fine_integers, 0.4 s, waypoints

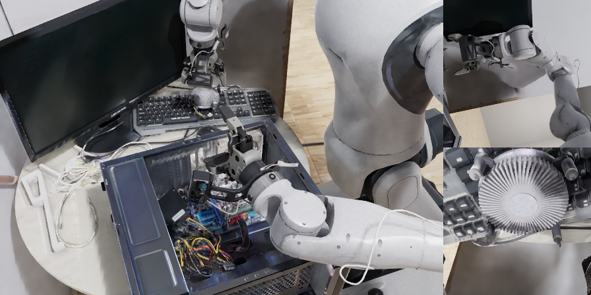R 295 -359 121, -1 -1 -100, 87 -50 0, 117. L 394 70 325, 28 -95 13, -14 9 99, 118. Camera 587 683 911, -22 -68 -70, -95 32 -1
29505,-35917,12142,27157,15680,-301,11687,39371,6990,32488,14445,1283,3165,11772

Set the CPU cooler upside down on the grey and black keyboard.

30286,-35004,15415,27170,15652,-44,11760,39369,6990,32491,14456,1277,3166,11806
